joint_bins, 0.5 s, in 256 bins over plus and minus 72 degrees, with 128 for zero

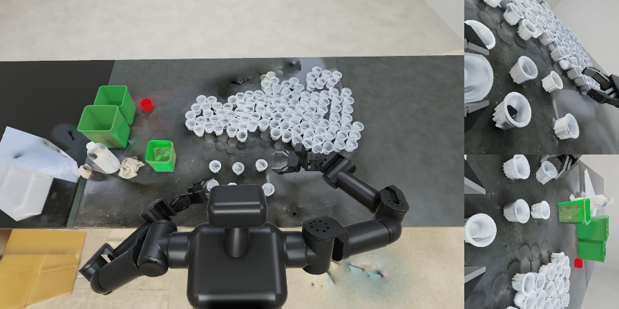R joints -49 -72 78 -101 -54 -6 38, 430 -184 112, 24 87 -42, 96 -27 0, 81. L joints 29 52 -15 -136 -3 12 -17, 324 104 77, 57 -71 -42, -80 -37 -47, 54. Camera -91 0 1195, 46 1 -89, 0 -100 -2

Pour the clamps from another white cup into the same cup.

128 128 128 128 128 128 128 197 132 118 134 130 149 136 125 105
